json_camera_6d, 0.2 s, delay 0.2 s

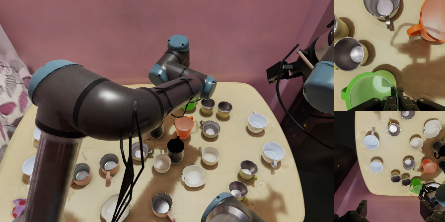R 315 -82 642, -4 19 98, -100 5 -5, 88. L 71 -55 1093, 10 58 81, -86 46 -23, 5. Camera 880, 0 -64 -77
{"right": {"position": [0.315, -0.082, 0.642], "rotation": [0.062, 0.981, -0.183, -0.997, 0.054, -0.048], "gripper": 0.088}, "left": {"position": [0.071, -0.055, 1.093], "rotation": [0.505, 0.668, -0.547, -0.857, 0.460, -0.230], "gripper": 0.005}}

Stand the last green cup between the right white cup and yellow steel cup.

{"right": {"position": [0.315, -0.082, 0.642], "rotation": [0.062, 0.981, -0.183, -0.997, 0.054, -0.048], "gripper": 0.088}, "left": {"position": [0.071, -0.058, 1.088], "rotation": [0.505, 0.663, -0.553, -0.857, 0.460, -0.233], "gripper": 0.024}}
